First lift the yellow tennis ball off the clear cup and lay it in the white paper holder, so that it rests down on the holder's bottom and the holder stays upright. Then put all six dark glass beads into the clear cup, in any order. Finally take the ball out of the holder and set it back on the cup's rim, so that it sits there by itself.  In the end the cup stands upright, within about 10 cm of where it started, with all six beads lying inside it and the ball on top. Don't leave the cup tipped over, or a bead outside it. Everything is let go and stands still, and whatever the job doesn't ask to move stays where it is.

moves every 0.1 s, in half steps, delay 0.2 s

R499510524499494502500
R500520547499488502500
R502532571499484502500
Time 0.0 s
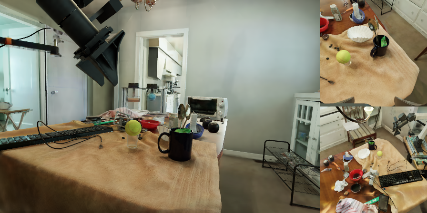C505 R464499353557566550566499425074

R500542587499482502500
R500542584499482502500
R503538584503484500500
R507536585504486498500
R508536590504484498500
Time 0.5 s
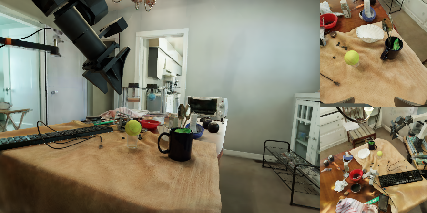C505 R463506367550567554574499432074

R505528571504488498500
R506530569502488501500
R505532571499490502500
R504542585496488505500
R498540566496490505500
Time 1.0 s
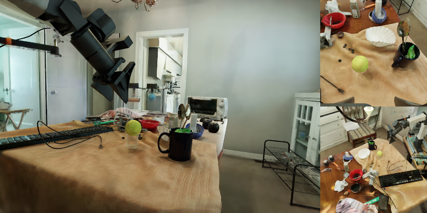C505 R465512380547566558578500438074

R500544554494492505500
R502540544494494505500
R506538549494494505500
R501542543494494505500
R496538532494494505500
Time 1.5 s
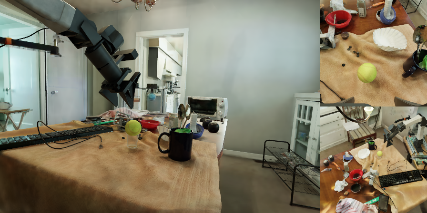C505 R466518392543569559581500442074

R498536523494496505500
R499530522495496504500
R499530519495496504500
R497534518494496505500
R497534518494496505500
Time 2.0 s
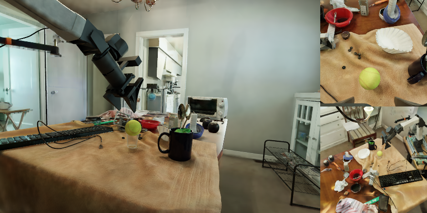C505 R467521396541570558582500443074

R499534519494496505500
R494532515494496505500
R492528511496496505500
R490524507496496505500
R491522506496496505500
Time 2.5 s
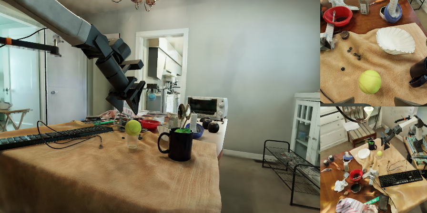C505 R468524399540571558582500443074

R491524506496496505500
R491522506495498504500
R492522504495498504500
R493516502
R497506500
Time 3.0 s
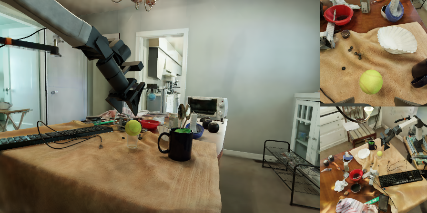C505 R468526399539572557583500444074

hold
hold
hold
hold
hold
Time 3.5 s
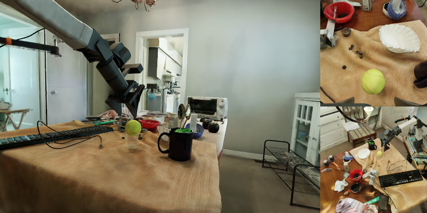C505 R467526400538572557583500444074

R501502496
hold
hold
hold
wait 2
R507514515
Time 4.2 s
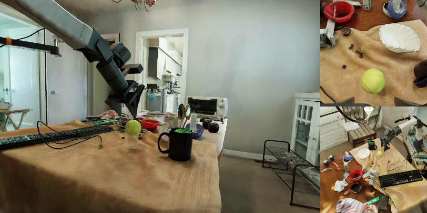C505 R467527399538573557583500444074

R511530528496498502500
R516542539
R514546538495498504500
R509540529
R505526526
R503516522
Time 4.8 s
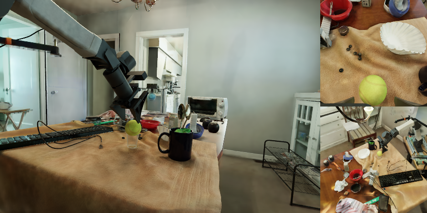C505 R471534405537575554583500444074

R503512522500498500500
R503512522
R503514522
R501516516
R501518516
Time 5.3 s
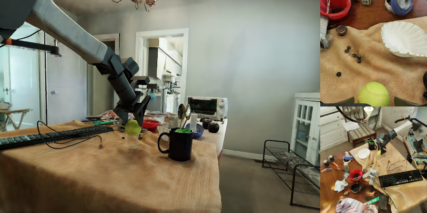C505 R472537408536576554583500445074

R499514512
R497508510
R496504509
R497502510
R498502509
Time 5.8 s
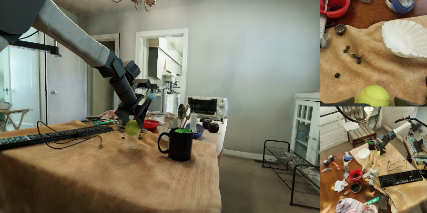C505 R473539409536576554583500445074

R498502509
R498502506
R498502506
R501500506
R502498504
hold
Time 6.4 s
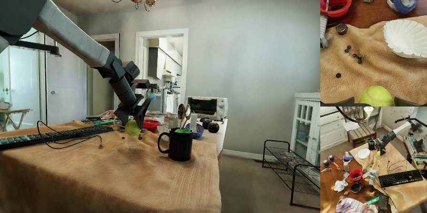C505 R472539410535576554584500445074

hold
hold
hold
hold
R501502498499500502476
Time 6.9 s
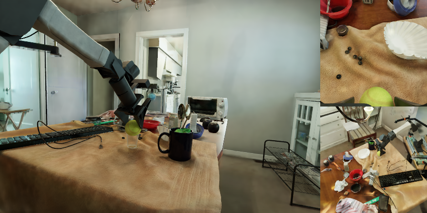C505 R472539410536576554584500445074

R501502498499500502476
R501502498499500502489
R500500497499500502492
R500500497499500502492
R500500497499500502492
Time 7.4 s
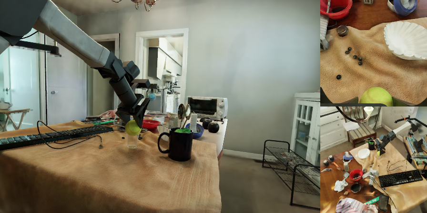C505 R472539411536576555584500445059

R500480497501500498490
R500458497506500495490
R512426504514504488490
R524394511520508480490
R548382526524516471490
R569376538527522463490
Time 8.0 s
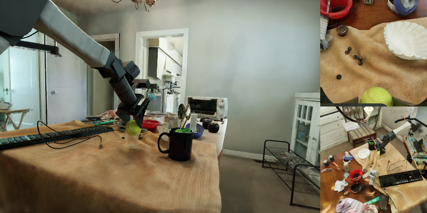C505 R472538411536576555584500445059

R570388539525524463490
R577418544523528465490
R581452545518530469490
R576484541515530473490
R571502535510526480490
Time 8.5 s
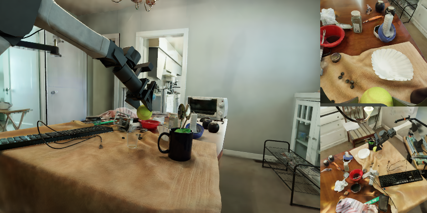C505 R486521418556559558576492435059

R563500529510522483490
R559484528513518485490
R555472523516516485490
R544466518515514486490
R537472515513512490490
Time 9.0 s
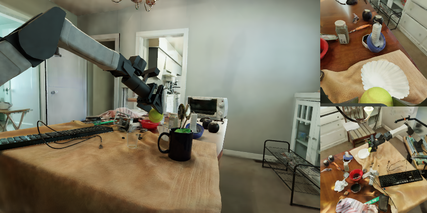C505 R496526425566553553568487428059

R534478511512510491490
R534486508510510493490
R535490503508510493490
R536490502508510493490
R533488502509508494490
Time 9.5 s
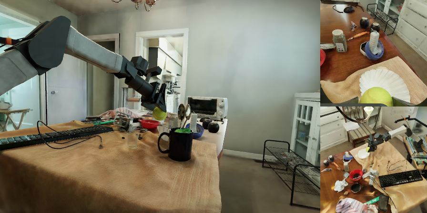C505 R500525428569549553566488426059

R530486500509508494490
R524484501508508496490
R520482500506506495490
R516482499506506495490
R512486497505506496490
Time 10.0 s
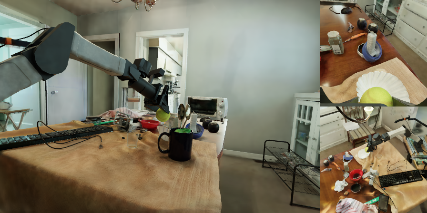C505 R503525429570548553565488425059

R512486497505506496490
R512486497505506496490
R512486497505504496490
R511486498505504496490
R508490499
R503492500
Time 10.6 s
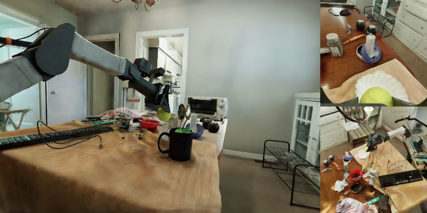C505 R504524428572546552563489423059

R499496502
hold
R496500499
R496498499
R496500499
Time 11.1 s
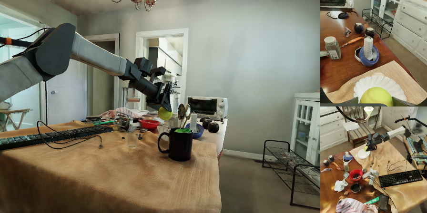C505 R505523428573545552562489422059

R496500499
R496500499
R496500499
hold
R498496499
R498494499
R500492500
R499492502
R499490502
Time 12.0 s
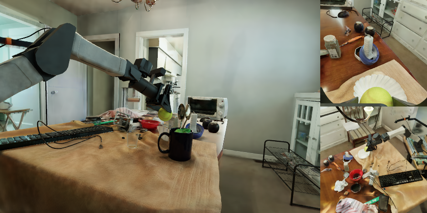C505 R505525428572546552562489423059

R500490500
R513502502
R524512505501502498490
R538534509501504498490
R553562509497506500490
R552604504492506504490
R544630495487506508490
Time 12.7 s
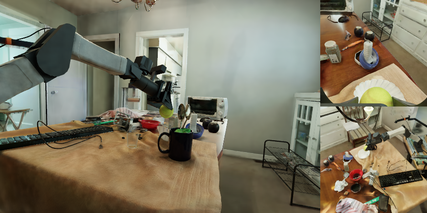C505 R508520430574540553561491421059

R529630491484504511490
R522604497487502508490
R517574500492502504490
R511556498495502504490
R511552496495502504490
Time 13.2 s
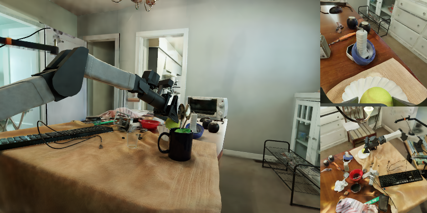C505 R514536430574545549559489420059

R511556496493502502490
R512560497492502504490
R512564494492502504490
R512566491492502504490
R508566489491502506490
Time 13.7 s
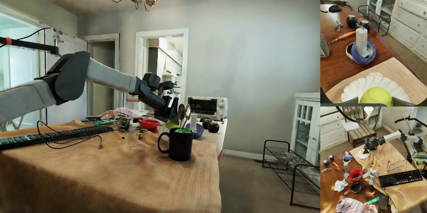C505 R515538431575545549559489420059

R508566489491502506490
R507566490491502506490
R504564491491500506490
R504560491491500506490
R506556492492500504490
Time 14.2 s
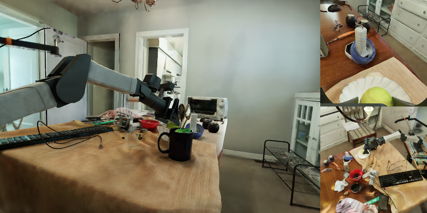C505 R515539430575546548559489420059

R504556491492500504490
R506552492492500504490
R502538494495500504490
R501520498
hold
